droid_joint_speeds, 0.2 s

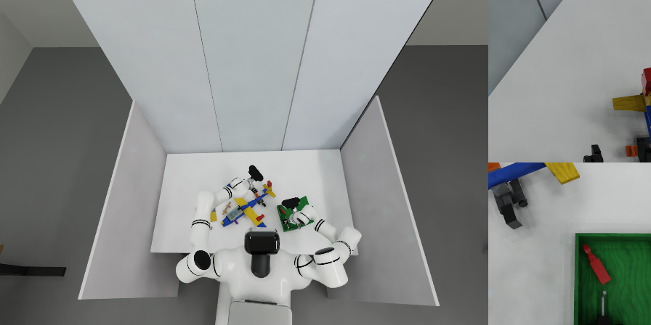R joints 21 96 -134 -84 37 60 34, 288 -185 31, 15 11 -98, 23 -97 -7, 23. L joints -75 -104 154 45 109 38 177, 478 14 118, 35 -22 -91, -80 -58 -17, 49. Camera -90 41 1522, 46 2 -89, 0 -100 -2

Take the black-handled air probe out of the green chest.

[0.02, 0.04, 0.00, 0.08, 0.00, -0.04, -0.03, 0.61, 0.00, 0.00, 0.00, 0.00, 0.00, 0.00, 0.00, 0.19]
